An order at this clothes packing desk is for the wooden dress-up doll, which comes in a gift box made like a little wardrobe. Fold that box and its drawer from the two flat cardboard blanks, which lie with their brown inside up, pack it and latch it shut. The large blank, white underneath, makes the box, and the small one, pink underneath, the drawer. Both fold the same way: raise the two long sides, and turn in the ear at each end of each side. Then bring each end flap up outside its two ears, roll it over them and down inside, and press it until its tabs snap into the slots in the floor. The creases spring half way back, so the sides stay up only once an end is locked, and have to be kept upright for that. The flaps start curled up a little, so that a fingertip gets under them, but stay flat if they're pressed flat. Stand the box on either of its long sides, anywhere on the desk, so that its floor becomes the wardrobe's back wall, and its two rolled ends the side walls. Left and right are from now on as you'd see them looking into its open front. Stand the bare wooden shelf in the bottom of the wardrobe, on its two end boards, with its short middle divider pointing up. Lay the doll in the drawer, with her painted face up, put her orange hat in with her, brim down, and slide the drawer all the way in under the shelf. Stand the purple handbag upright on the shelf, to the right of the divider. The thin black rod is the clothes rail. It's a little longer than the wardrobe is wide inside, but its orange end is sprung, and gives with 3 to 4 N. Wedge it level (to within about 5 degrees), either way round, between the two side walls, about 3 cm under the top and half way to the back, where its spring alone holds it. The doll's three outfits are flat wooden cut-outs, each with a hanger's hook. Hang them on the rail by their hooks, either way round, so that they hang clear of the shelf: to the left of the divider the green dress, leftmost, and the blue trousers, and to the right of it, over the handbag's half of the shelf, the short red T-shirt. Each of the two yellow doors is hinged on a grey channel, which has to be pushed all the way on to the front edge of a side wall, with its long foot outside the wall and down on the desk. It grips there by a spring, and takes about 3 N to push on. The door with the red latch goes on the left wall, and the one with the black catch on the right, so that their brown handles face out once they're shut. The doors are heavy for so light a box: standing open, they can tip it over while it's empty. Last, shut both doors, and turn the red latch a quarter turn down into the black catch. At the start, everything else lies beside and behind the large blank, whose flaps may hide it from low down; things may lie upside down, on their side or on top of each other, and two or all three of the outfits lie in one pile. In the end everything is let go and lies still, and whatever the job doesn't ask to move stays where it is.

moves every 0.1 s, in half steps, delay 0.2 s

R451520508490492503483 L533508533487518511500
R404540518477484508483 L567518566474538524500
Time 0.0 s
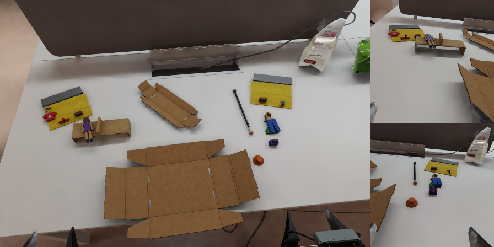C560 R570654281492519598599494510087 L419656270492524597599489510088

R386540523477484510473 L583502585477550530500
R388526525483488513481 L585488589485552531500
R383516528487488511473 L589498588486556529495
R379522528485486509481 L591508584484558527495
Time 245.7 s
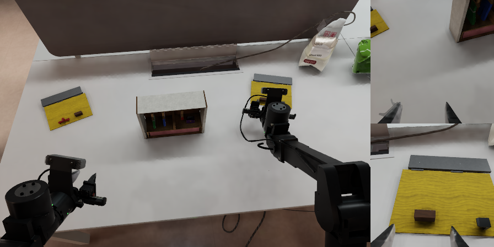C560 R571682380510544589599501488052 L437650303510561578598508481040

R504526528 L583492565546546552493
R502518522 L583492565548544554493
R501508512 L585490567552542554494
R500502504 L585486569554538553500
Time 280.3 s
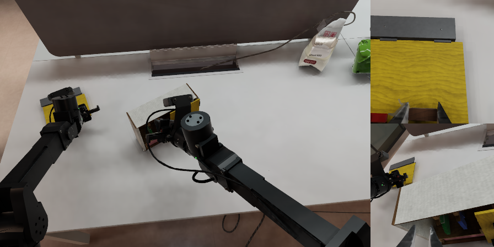C560 R474645337435543562575545548011 L397682368465566567589500546026

R469488485520468429493 L551432412552498456490
R487498489512480455500 L569440413550500450490
R503512492504492478500 L583440419550502448490
R510512503499500492500 L597448422547504446490
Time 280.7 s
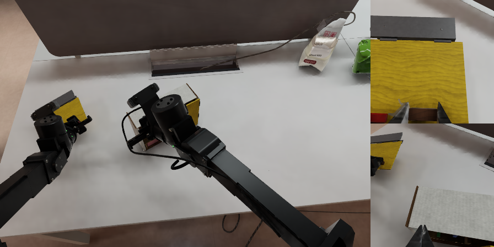C560 R467641335443559557574506568000 L404670350477555580584470545026

R510504505 L601456422541506445490
R506502502 L604464426537508445490
R504500502 L606468429533508445490
R504498502 L612474433529508446490
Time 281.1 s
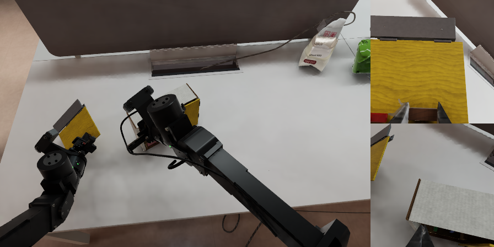C560 R468643334445562556572501570000 L423663334493539592568435533026

L612476435527508446490
L612480437524508448490
L612484437520510448490
L613488441518510449490
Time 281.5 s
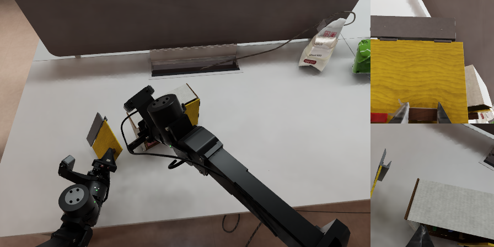C560 R468643334446563556572501569000 L446660321510524597544412518026

L613496441514510449490
L613498445512510451490
L613500447510510453490
L567498469506506470490
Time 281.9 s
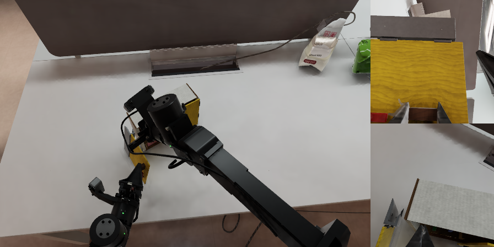C560 R468643334446563556572501569000 L471659309523511597517402507026

L525494488505504486490
L496494500502496494490
hold
hold
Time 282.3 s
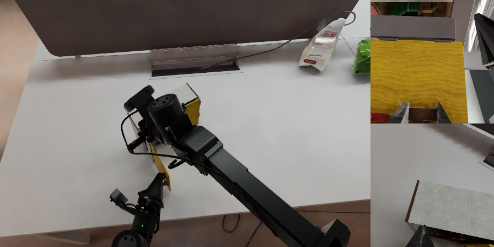C560 R468642334446563556572501569000 L483658304528504596501400503026

hold
hold
R485514517 L498502500
R471528532 L496504504
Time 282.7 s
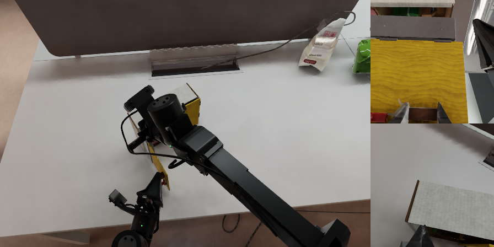C560 R468642334446563556572501569000 L482658304526503597500400503026

R469544532500500500500 L494504505500498498490
R476548526 L494504505
R485534517 L491504507500496498490
R493528507 L491502507500496496490
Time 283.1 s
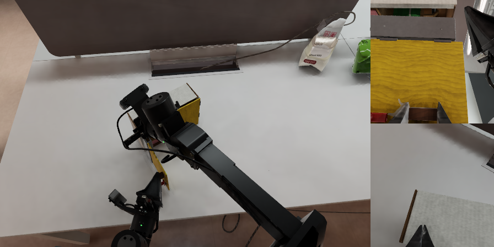C560 R464648339446562556572501569000 L481659305525503597500400503026

R496526504 L491502509
R498528502 L491500509
R500528498 L493500509
R502526496 L495502510
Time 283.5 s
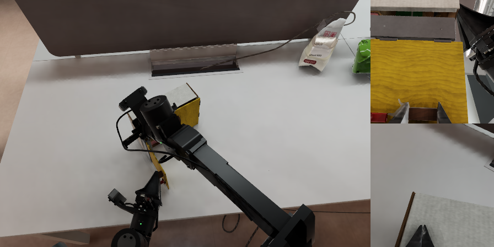C560 R462651341445560557572501569000 L480659306524503597498400503026

R504526494494500496500 L493502515
R502526494494500496500 L488500519
R504526494494500496500 L493500513
R505526492494500496500 L493504511
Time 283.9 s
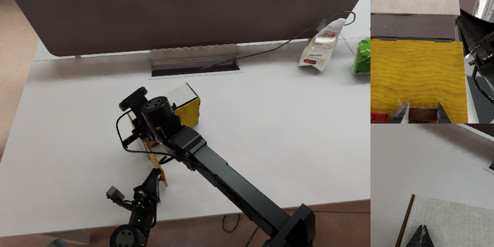C560 R461651342444559558572501569000 L479659308523502597497400503026

R503524492494500496500 L493504513
R503522492495500494500 L491504515
R503522492495500494500 L487504517
R502520494494500496500 L482504519
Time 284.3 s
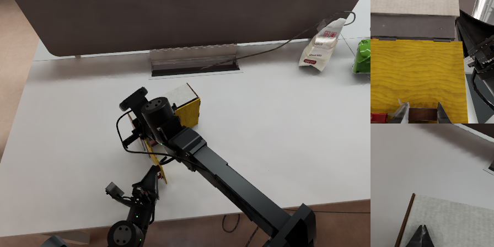C560 R461651342444558559573500569000 L479659310526502597497400502026

R500518494494498496500 L480506520498494502490
R500518494494498496500 L481506516498492502490
R501516492 L481506512498492502490
R500516494 L479506510498492502490
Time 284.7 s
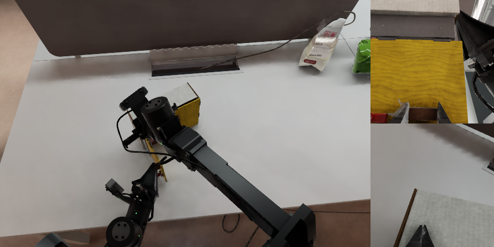C560 R462651342445559559573500568000 L479659312528501596497400502026

R500514494 L485506507498494502490
R500514494 L492506503498496502490
R500516494 L492504503
R500514494 L494504501
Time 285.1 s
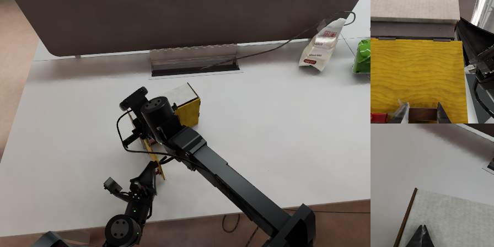C560 R462651342445559559573500568000 L477659313526502597497400502026

R499514494 L496504502
R499516494 L496502502
R500514494 L496502502
R500514494 L498502502
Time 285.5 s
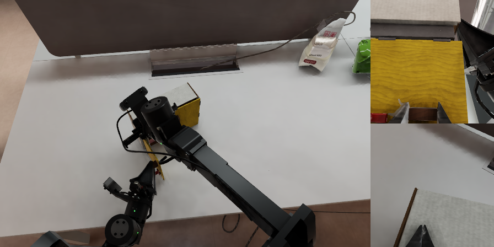C560 R462651342445559559573500568000 L476659313525502597497400503026

R500514494 L498502500
R499514494
R500514494
R500516494 L502502500
R499516494 L504502500
R499514494 L508502501
R500514494 L510502499
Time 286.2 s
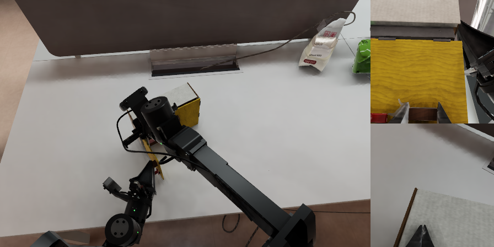C560 R462651342445559559573500568000 L476659313524502597498400503026

R500514494 L512502499
R499516494 L512502499
R500516494 L517502489
R500514494 L522502480
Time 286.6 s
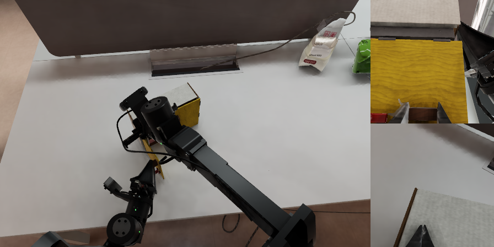C560 R462651342445559559573500568000 L476659314523502597498400503026

R499514494 L526502474
R500516494 L526502472
R499514494 L526502472
R500514494 L526498472
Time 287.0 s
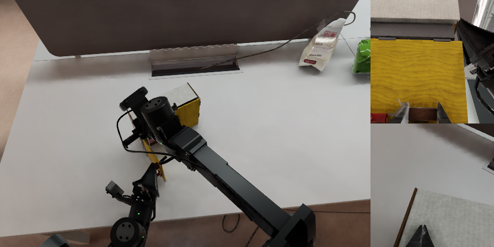C560 R462651342445559559573500568000 L478660311521503598498400503026

R501488492 L516498477
R503466490 L507498483
R503464492 L505498490
R505458490 L505498492
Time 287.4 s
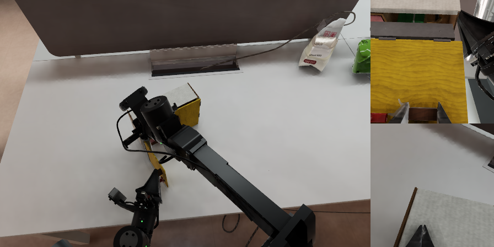C560 R463651341446562557573500569000 L480660307521503598499400503026

R509450489507500507500 L503498490
R511448489509500509500 L503498490
R504448500511500509500 L505498492
R501442506513502511500 L506498497
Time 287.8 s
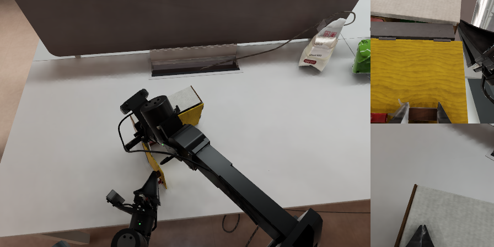C560 R465651336448567553572501569000 L479660306521503598498400503026

R504438504513502511500 L508498497
R504436504515502511500 L510498497
R501432506515502513500 L510498497
R501428508517502515500 L510498497
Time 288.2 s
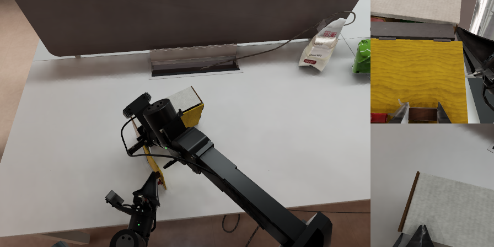C560 R467652333449569552572501570000 L478660306522503598498400503026

R501424510519502516500 L506498499
R495416516521502518500 L506498499
R490410521522502520500 L506498499
R488416523523502518500 L506498499
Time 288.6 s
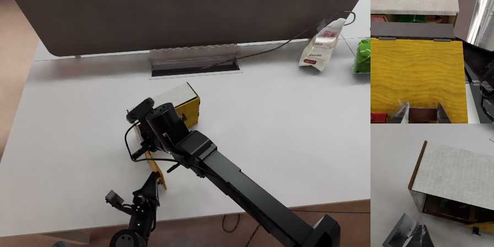C560 R470654330451572550572501570000 L478660306522503597498400503026

R486418525523502518500 L504498498
R486418525523502518500
R486418525521502518500
R488428521519502516500
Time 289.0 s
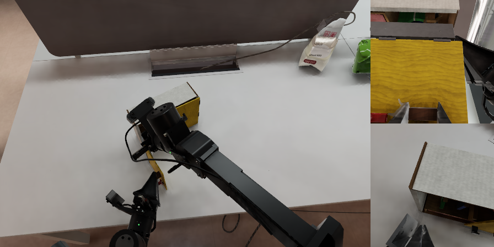C560 R470652330450571550572501570000 L479660305523503597498400503026

R493452515513502511500
R497478510507502507500
R500492506
R500496504
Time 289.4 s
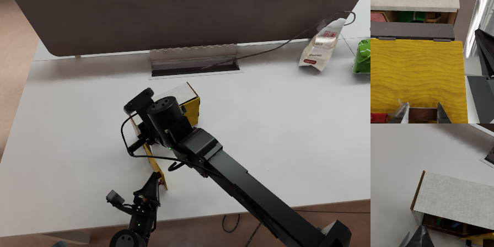C560 R468643333446563556572500569000 L479660305524503597498400503026

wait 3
L498494502
L498490504
L487492507
L479498512
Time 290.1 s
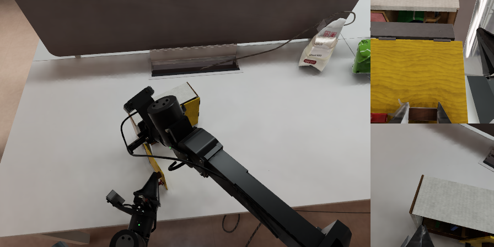C560 R468643334446562557572501569000 L479660305524502597498400503026

L475500514
L477500512
L483500511
L489500511
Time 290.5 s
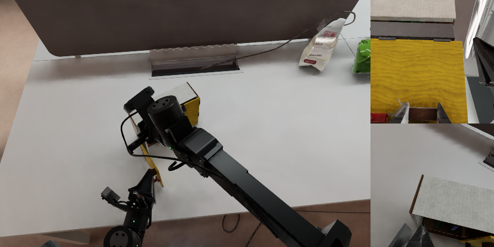C560 R468643334446562557573501569000 L475659307523502597498400503026

L493500511
L495498514
L497500508
hold
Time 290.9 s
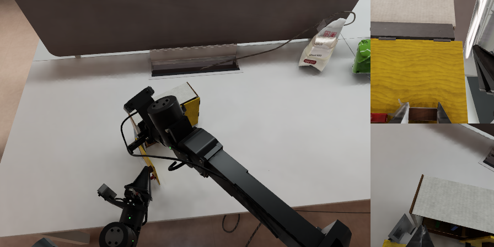C560 R468643334446562557573501569000 L473659309523502597498400503026

L504502504
L505502506
L507502509
L509504509
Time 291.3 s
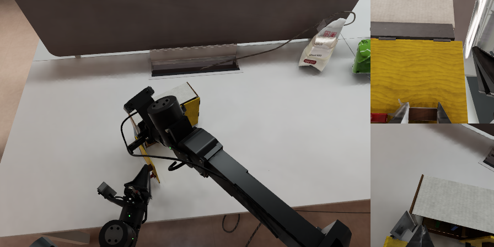C560 R468643334446562557573501569000 L473658310524502597498400503026

L509504509
L511504509
L508504505
L504502502
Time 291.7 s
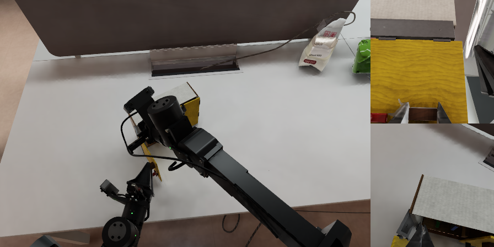C560 R468643334446562557573501569000 L475659312524502597498400503026

hold
hold
R489510515
R477518532
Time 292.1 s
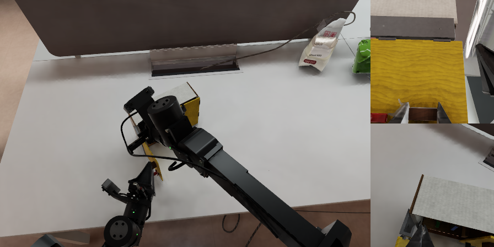C560 R468643334446562557573501569000 L475659312524502597498400503026

R470532542
R473546540
R480544526
R487540515
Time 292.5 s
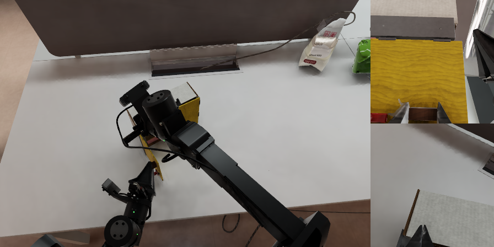C560 R464644341445560558573501568000 L476659312524502597498400503026

R492536505
R494536500
R494538500 L498502504
R496536498 L495502508
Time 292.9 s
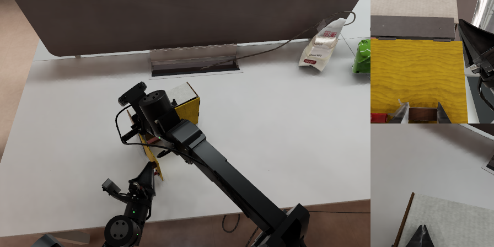C560 R462650344446562558573501568000 L476659312524503597498400503026

R498534496 L495504510
R500534494494498496500 L495504510
R501534492493498493500 L495504512
R503534492493498493500 L493502515
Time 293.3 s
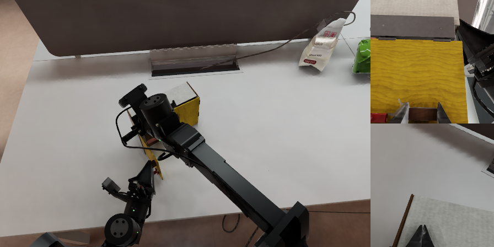C560 R461651345444558560573500568000 L475659314523503597498400503026

R503534490493498493500 L495500510
R501534490493498493500 L495502512
R501532490491498493500 L493502513
R501530488491498493500 L493502513
